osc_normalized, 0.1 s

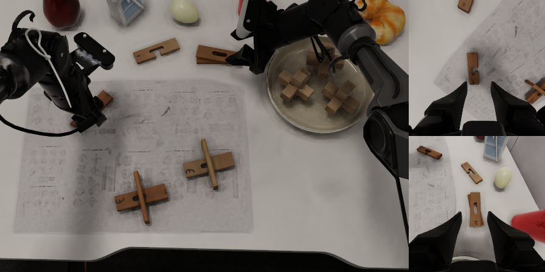R 503 -22 56, 12 66 -74, 98 -18 0, 50. L 351 250 69, 5 -4 -100, -62 -78 0, 46. Camera -1 26 859, 37 0 -93, 4 -100 1

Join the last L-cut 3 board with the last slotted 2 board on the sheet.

[0.000, 0.000, 0.000, 0.000, 0.000, 0.000, 0.00, 0.004, 0.014, -0.009, 0.000, 0.009, 0.013, 0.07]
